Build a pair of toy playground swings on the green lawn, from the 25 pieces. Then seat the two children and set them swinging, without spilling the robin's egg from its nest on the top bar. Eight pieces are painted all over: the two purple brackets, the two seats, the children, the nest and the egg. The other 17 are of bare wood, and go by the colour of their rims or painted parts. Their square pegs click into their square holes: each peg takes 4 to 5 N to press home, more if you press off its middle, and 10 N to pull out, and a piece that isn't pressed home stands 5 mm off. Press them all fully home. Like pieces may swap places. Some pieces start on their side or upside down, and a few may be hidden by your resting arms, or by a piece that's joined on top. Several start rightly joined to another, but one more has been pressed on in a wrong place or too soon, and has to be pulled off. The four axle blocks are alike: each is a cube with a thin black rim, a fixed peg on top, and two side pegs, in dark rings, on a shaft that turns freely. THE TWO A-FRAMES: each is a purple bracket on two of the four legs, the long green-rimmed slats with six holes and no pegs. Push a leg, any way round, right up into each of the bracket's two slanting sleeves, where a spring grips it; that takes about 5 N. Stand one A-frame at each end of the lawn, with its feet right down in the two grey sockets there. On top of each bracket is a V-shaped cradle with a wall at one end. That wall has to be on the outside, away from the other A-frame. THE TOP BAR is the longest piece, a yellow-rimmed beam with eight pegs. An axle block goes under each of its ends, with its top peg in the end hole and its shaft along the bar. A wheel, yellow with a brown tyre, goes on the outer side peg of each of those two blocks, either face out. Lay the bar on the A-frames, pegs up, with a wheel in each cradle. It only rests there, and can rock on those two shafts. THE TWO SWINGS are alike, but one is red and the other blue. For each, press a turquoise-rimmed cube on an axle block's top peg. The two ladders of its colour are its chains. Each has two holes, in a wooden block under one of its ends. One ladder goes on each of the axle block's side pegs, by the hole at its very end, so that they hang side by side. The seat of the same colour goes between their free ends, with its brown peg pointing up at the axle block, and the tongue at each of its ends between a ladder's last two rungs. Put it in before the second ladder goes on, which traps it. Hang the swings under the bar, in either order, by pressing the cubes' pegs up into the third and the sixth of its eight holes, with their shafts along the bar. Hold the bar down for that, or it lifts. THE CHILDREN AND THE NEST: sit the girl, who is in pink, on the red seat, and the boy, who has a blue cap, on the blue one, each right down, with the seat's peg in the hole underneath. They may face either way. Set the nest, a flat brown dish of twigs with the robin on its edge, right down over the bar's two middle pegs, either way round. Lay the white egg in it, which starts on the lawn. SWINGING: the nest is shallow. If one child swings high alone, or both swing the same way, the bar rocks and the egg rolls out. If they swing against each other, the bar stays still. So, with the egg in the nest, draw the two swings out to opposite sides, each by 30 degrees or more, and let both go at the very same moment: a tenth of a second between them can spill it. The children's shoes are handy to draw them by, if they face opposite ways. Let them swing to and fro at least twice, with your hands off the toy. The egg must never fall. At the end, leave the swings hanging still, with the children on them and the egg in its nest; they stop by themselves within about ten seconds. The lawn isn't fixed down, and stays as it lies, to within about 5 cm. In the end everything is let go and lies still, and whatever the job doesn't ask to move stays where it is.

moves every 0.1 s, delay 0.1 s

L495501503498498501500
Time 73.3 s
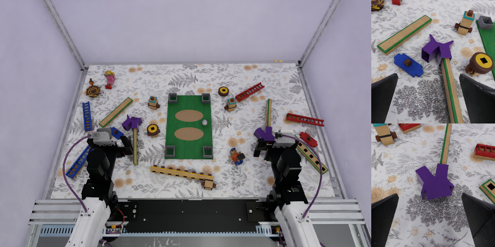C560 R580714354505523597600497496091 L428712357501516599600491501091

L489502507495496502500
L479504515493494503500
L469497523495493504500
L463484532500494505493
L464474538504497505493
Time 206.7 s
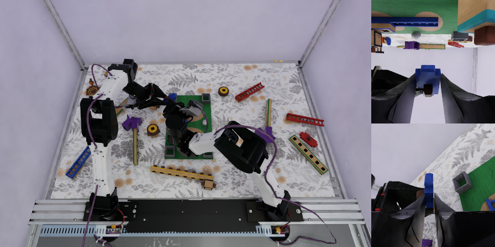C560 R483703396506501600567574496011 L474710398568573496505501600033

L500500499499500500523
R500496500
R500493500502500502490
R500493500502500503490
R500493500502500503490
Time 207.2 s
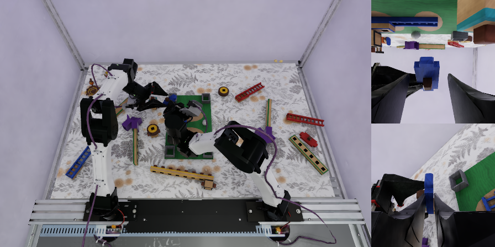C560 R483705396506503600569572494011 L474710399568573496505501600056

R500493500502500503490
R500493500502500502490
R500493500502500502490
R500493500502500502490
R500493500502500503490 L494496501
R500493500502500503490 L487490502500499500500
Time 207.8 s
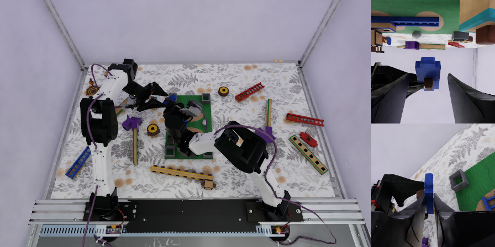C560 R483705396506503600569572494011 L474710398568573495505502600056

R500493500502500502490 L480482502501501500500
R500494500 L472479501502503501500
R500494500 L466483496504509503500
R501494500 L464491488506515506500
R500495500 L463502478507520508500
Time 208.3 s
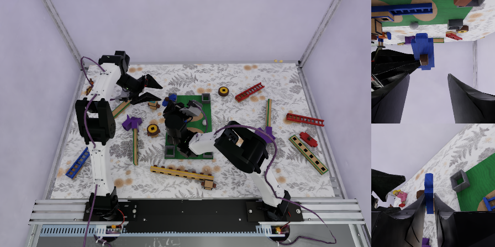C560 R483704396506502600569573495011 L466699400568573499510493599056

R500495500 L461509471507523511500
R501495500 L457513466509525512500
R500495500 L454515465510525512500
R500495500 L452516463511525512500
R500495500 L452515458510525512500
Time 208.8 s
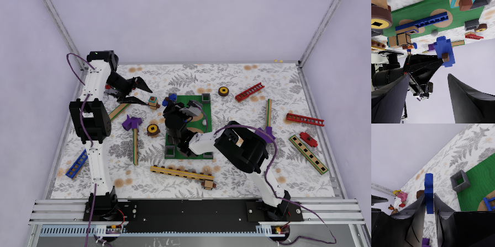C560 R483704396506502600569573495011 L454701392560579492535483592056

R500495500 L462507464508520510500
R500495500 L463504465510520510500
R500495500 L462507464510520510500
R501496500 L465509466508518509500
R501497499 L461511468510518510500
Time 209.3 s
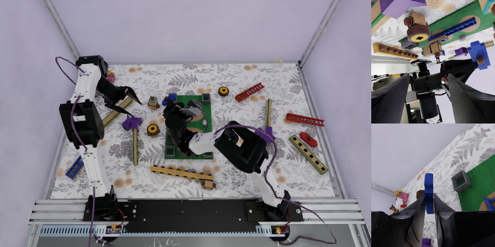C560 R483703396506501600568574495011 L442703380552584487555478580056

R501498499 L459512470512520510500
L463513472511518510500
L460513472512519510500
L458514471513520510500
L461515473511518510500
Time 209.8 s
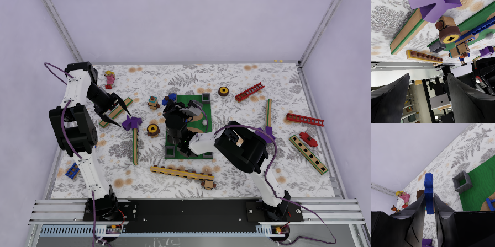C560 R483703396506501600567574496011 L432705370545588488570473566056

L459515472512519510505
L458516471512520511505
R501502500 L461516473511519510500
R501503500 L459515472511519511500
R500503500 L457516472512520511500
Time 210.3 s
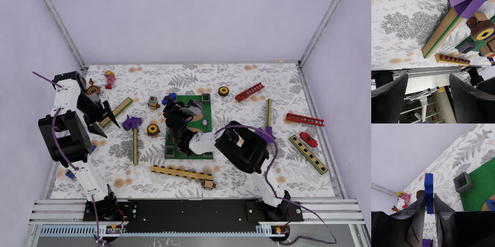C560 R483702396506501600567574496011 L421708360538592491582471549060

R500503500 L461516473510518510500
R500503500 L459516471511519511500
R500503500 L458517471511521511500
R500503500 L462516473510519511500
R501503500 L460515472510520511500
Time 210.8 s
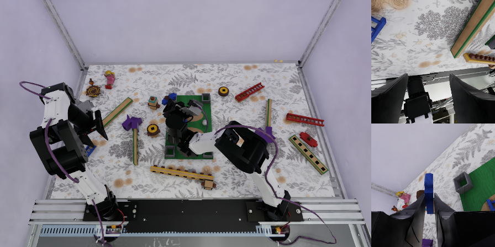C560 R483702396506501600567574496011 L409712349531595497591472529060

R500503500 L459516472511521511500
R500503500 L463515474509519510500
R500503500 L461516473509520511505
R500503500 L460516472510522512505
R500503500 L467515476508519510500
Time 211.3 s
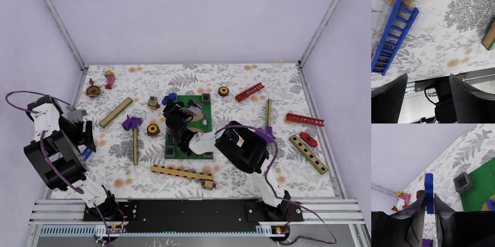C560 R483702396506501600567574496011 L398715340524597504597476508065

R500503500 L466514475508520511500
R500503500 L466513477509521511500
R500503499 L472513479506518510500
R500503500 L472512479506518510500
R501503500 L475511483506518509500
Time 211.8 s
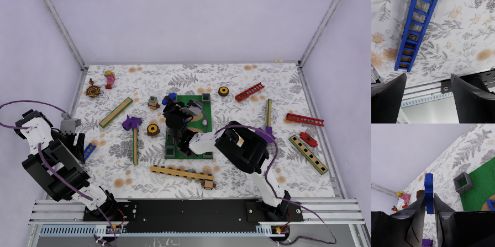C560 R483702396506501600567574496011 L389718332518598511598483488065

R500503500 L476512482506517509500
R500503500 L480510484504513508500
R500503500 L484509487504513507500
R500503500 L487509489504513506500
R500503500 L488509489504512506500
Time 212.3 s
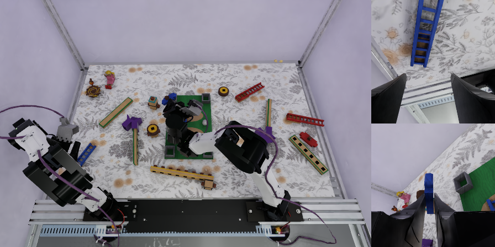C560 R483702396506501600567574496011 L383719328514598516596491472065

R500502500 L489509489504511505500
R501502500 L490508491505511505500
R500502500 L492508493504508504500
R500502500 L494508494504510504500
R500502500 L495508495505511505500
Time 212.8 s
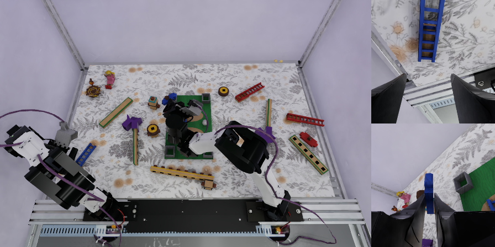C560 R483702396506501600567574496011 L380720325512597519593496462065

R500502500 L496507495504509504500
R500502500 L497507496503506503500
R500502500 L497506498502504502500
R500502500 L499507498
R500502500 L499507497
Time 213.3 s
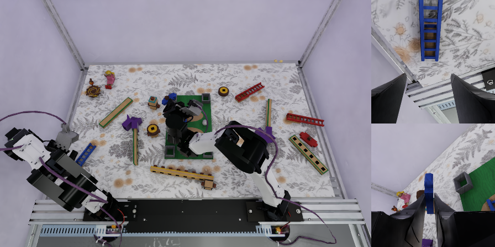C560 R483702396506501600567574496011 L379720325511597522589500455065

R500502500 L499507496
R500502500 L499507496
R500502500 L499508496
R500502500 L499507496
R500502500 L499507496
R500502500 L500507496
R500502500 L500507496
R500502500 L500507496
L500508496
R500502500 L500508496
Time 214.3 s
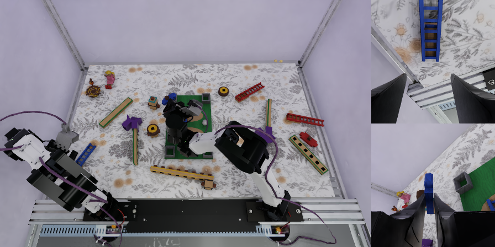C560 R483702396506501600567574496011 L379720325511597522589501455065

L500506497
L498504498
L499504498
L499504498
L499504498
L499504498
L499504497
L499504497
L499503498
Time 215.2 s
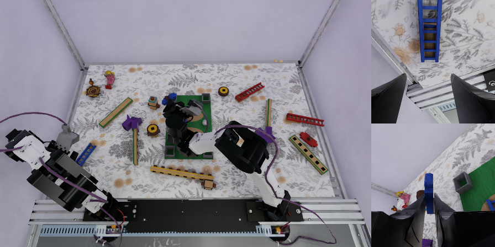C560 R483702396506501600567574496011 L379721324511597522589500455065

L499503498
L500503498
L504502506498500502500
L508502513496501503500
L514502525494500504500
L517502532492499505500
L512502528492496505500
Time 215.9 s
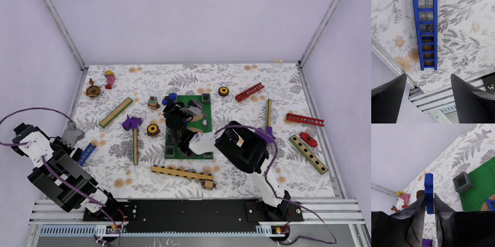C560 R483702396506501600568574496011 L384721331511597519586501449065

L509501530492494506500
L506498534492492507500
L504497533493493508500
L506497532494494508500
L504497527495493507500
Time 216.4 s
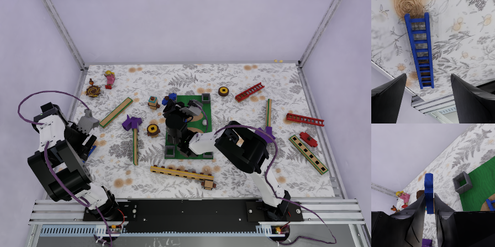C560 R483702396506501600568574496011 L392722344509599511586498448065

L503497524495493507500
L501497522495494507500
L501498517495495506500
L500498512495495506500
L499498508495496506500
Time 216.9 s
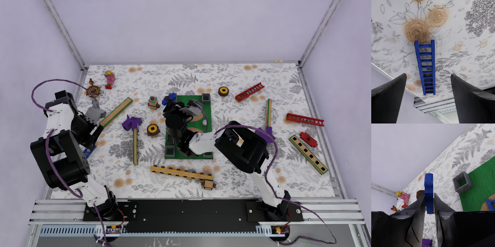C560 R483702396506501600568574496011 L395722352505600508587500451065

L499498507495496506500
L500498507495497505500
L499498507495497505500
L499498507495497505500
L498498505495497505500
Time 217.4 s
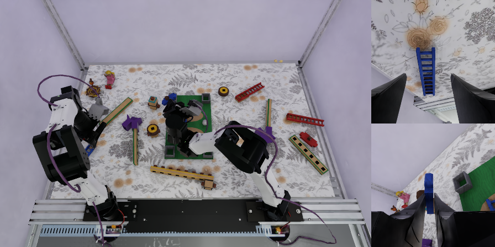C560 R483702396506501600568574496011 L396721355503600505588500452065

L497499502496497505500
L496499500497498504500
L495498499497498504500
L496499499497498504500
L496498499497498504500
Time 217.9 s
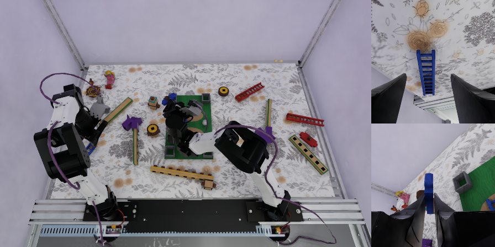C560 R483702396506501600568574496011 L397721356502600503588500452065

L495498500498498504500
L495499500498498504500
L495499500498498504500
L495499500498498504500
L495498500498498504500
L495499500498499504500
L496499501498499503500
L497499501498499503500
L497499501498499503500
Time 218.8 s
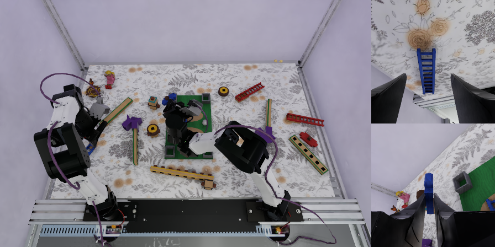C560 R483702396506501600568574496011 L396721356501600503588500453065

L497499501499499503500
L497499501
L497499501
L497499501
L497499501
L498499501
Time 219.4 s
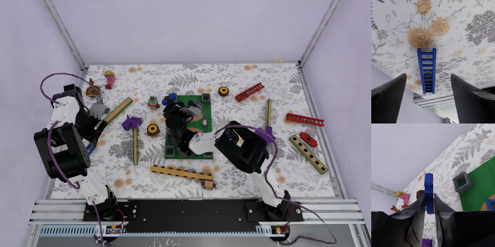C560 R483702396506501600568574496011 L396721356500600502589501454065

L499499501
hold
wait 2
L498507501
L497514500499499500500
L497522501
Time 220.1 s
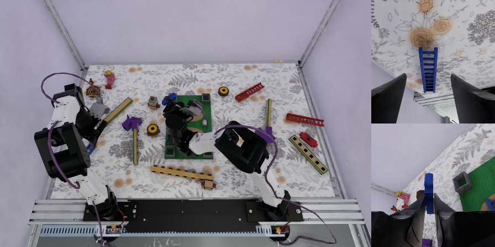C560 R483702396506501600568574496011 L396722356499600501589502454065

L497526500
L499527499
L499523498
L499520499
L499518498
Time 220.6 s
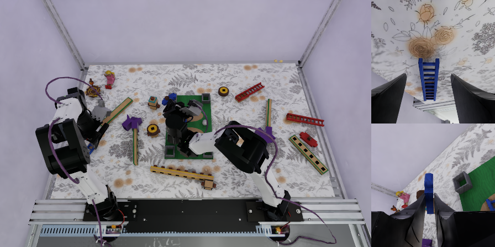C560 R483702396506501600568574496011 L395728356499600500589501454065

L500518497
L500518497
L500516496
L500515496
L500514496
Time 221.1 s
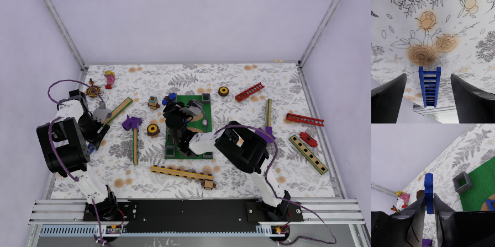C560 R483702396506501600568574496011 L395732357499600501589502454065

L500512496
L501511495
L501509494
L501509494
L501508494
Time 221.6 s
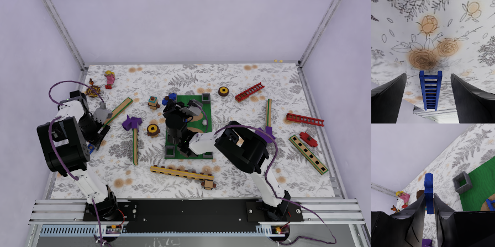C560 R483702396506501600568574496011 L395733357498600502589502454065

L501508494
L501508494
L501508494
L501508494
L501507495
L500504497
L500502499
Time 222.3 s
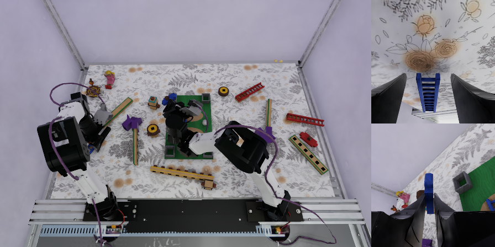C560 R483702396506501600568574496011 L395735356499600500589501454065

hold
hold
hold
L499500499500499500460
L498500498500499500460
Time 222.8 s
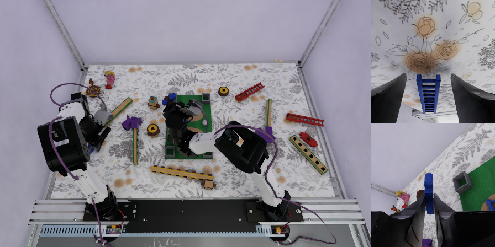C560 R483702396506501600568574496011 L395735356499600501589502454054

L498500499500499500460
L498500499500499500469
L499500499500499500470
L499500499500499500470
L499500499
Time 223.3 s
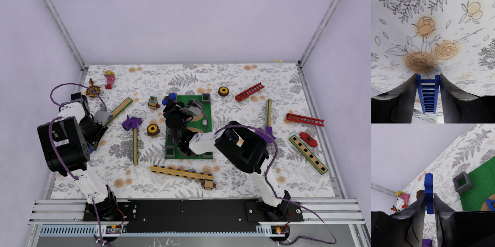C560 R483702396506501600568574496011 L395735356498600501589502455031

L499500499
L499500499
L499500499
L499500499
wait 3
L499492499
L499484499
L501471500500503500490
L503459501500506500490
L507455505502514500490
L512457506502521500490
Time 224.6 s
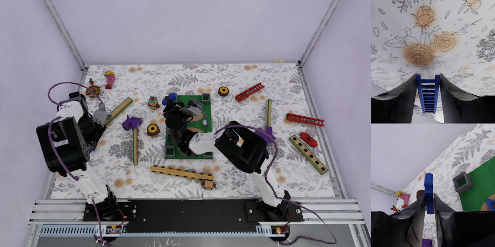C560 R483702396506501600568574496011 L395730356499600500589501455031

L520468504501528500490
L526476504500532500490
L529482505501533500490
L529486505501533500490
L530490504501532500490
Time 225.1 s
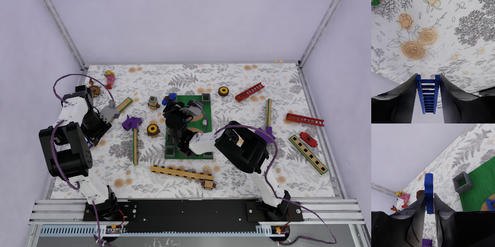C560 R483702396506501600568574496011 L402723358498600501571502430031

L532495501499532499490
L532498501499532499490
L532498502500532499490
L531499502501532499490
L531500504502532499490
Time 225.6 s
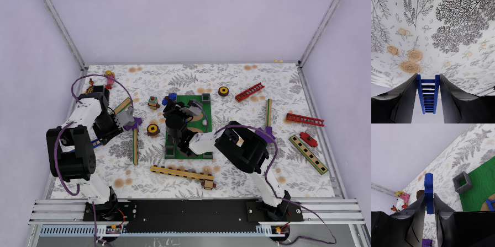C560 R483702396506501600568574496011 L413725358499600498543499410031

L528504506503532499490
L526507508503532499490
L520511508503529499490
L515511508503525498490
L511510508503521498490
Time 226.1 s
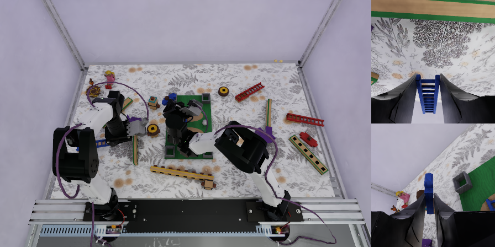C560 R483702396506501600568574496011 L420730358498600498512498401031

L509508508503515498490
L508507507503511498490
L508507506502508498490
L508508505502507499490
L508508504501506499490
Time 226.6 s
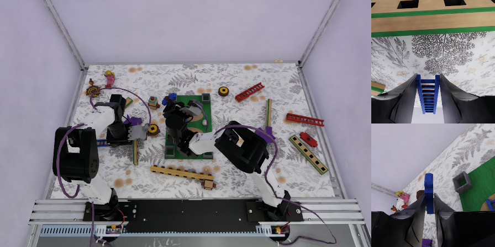C560 R483702396506501600568574496011 L420733359498600500504500400031

L508509503501506499490
L507507503500506499490
L507504503500505499490
L507501504500505499490
L507501504500505499490
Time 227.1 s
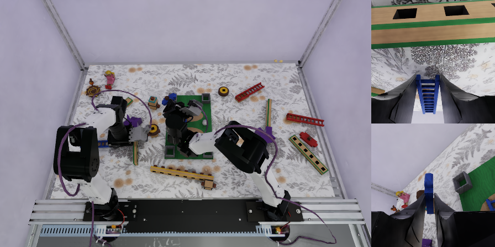C560 R483703396506501600568574496011 L421736359498600500503500400031

L507501504500505499490
L507500504501505498490
L507500504501505498490
L507500504501505498490
L507500504500505498490
L507500504500505498490
L507500503500505498490
L507500503500505498490
L507500503500505498490
L507500503500505498490
L507500503500504498490
L506500503500504498490
L505500503501503499490
L506500503501503499490
L506500503500503498490
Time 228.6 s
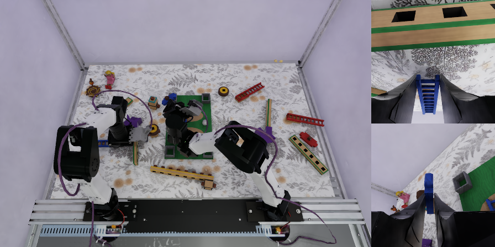C560 R483703396506501600568574496011 L421736359498600501501501400031

L505500501
L504500501
L504500501
L504500501
L504500501
L504500501
L504500501
L504500501
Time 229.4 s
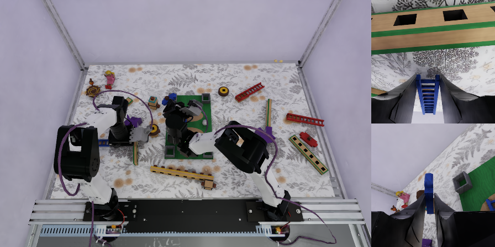C560 R483703396506501600568574496011 L421736359498600501500501400031

L504499501
L503499501
L503498501
L503498502
L503498502
L504498502
L503498502
L503498502
L503498502
L503498502
L503498502
L504498502501500499523
L504498502501500499523
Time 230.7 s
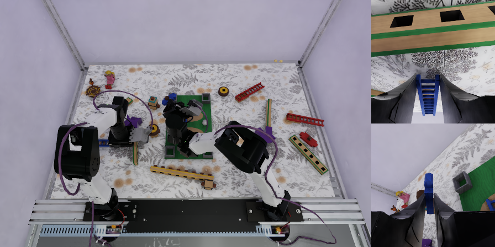C560 R483703396506501600568574496011 L422736359499600500499500400031

L503499501501500499522
L500498502
L497498502
L496498502501499503500
L496490502501499503500
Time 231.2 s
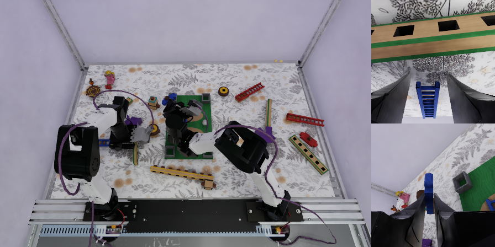C560 R483703396506501600568574496011 L424736359503600500498500400053

L495483502501499503500
L494473501501497504500
L493466499501494504500
L492469496502486504500
L492474495503479504500
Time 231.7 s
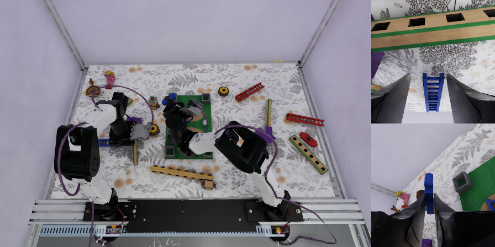C560 R483703396506501600568574496011 L424730361503600501499501400053

L492480493503473504500
L493483493503470504500
L492483495504468504500
L492482497505467504500
L492481498505466504500
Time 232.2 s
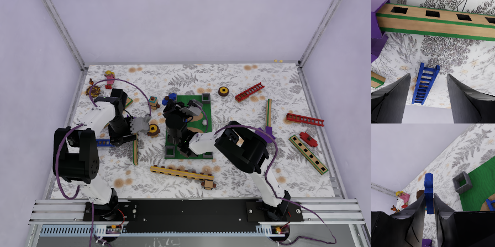C560 R483703396506501600568574496011 L425727360503600503527502404053

L491480499506466505500
L490480499506465505500
L488481498506465506500
L487481498506465506500
L487481499506465506500
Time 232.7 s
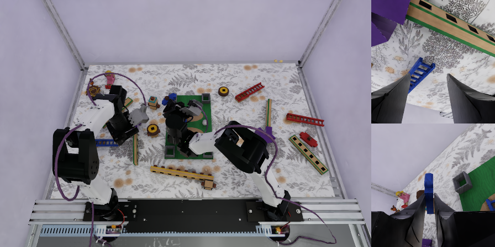C560 R483703396506501600568574496011 L426724360502600506557504418053

L486481499506464506500
L486481500506464506500
L486482499506464506500
L486483499506464506500
L486484499507464507505
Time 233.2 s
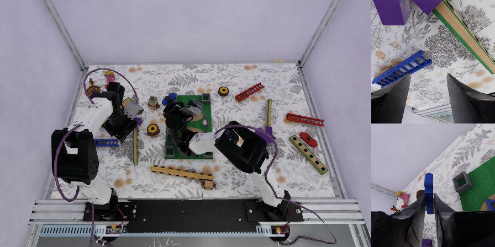C560 R483703396506501600568574496011 L425721360499600508581505442053

L486484500507464507505
L486484501507465507500
L486484502508464507500
L486485502508464507500
L486486501507464507500
